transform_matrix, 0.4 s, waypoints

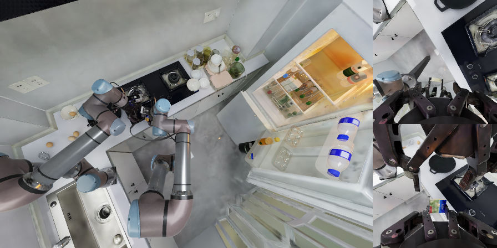R 358 -132 255, 10 41 -91, 97 -26 -1, 44. L 376 -93 313, -20 -35 -91, 97 -21 -13, 88. Camera 69 -279 1114, 23 -13 -96, -19 -98 8
right matrix: 0.238 0.966 0.102 0.358 0.876 -0.259 0.407 -0.132 0.419 -0.007 -0.908 0.255; gripper: 0.044
left matrix: 0.145 0.969 -0.201 0.376 0.912 -0.209 -0.353 -0.093 -0.384 -0.132 -0.914 0.313; gripper: 0.088

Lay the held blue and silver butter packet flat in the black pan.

right matrix: 0.235 0.966 0.107 0.359 0.876 -0.259 0.407 -0.132 0.421 -0.002 -0.907 0.257; gripper: 0.003
left matrix: 0.144 0.969 -0.199 0.376 0.910 -0.209 -0.358 -0.093 -0.388 -0.130 -0.912 0.315
